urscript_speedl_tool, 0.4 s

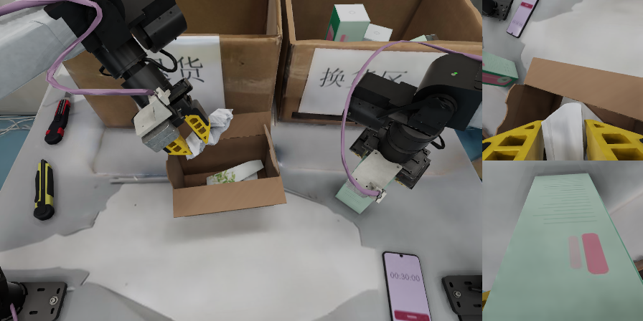R 276 481 295, 15 97 21, -74 -3 67, 69. L -74 373 271, 56 72 -40, -81 41 -41, 27. Camera 631, 0 85 53, 100 0 0

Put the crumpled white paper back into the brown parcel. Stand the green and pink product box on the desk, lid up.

speedl(in_tool([0.000, -0.001, 0.001, 0.01, 0.01, 0.00]), a=5) # right
rq_move(87) # right
speedl(in_tool([-0.001, 0.000, 0.000, 0.00, 0.01, -0.01]), a=5) # left
rq_move(210) # left
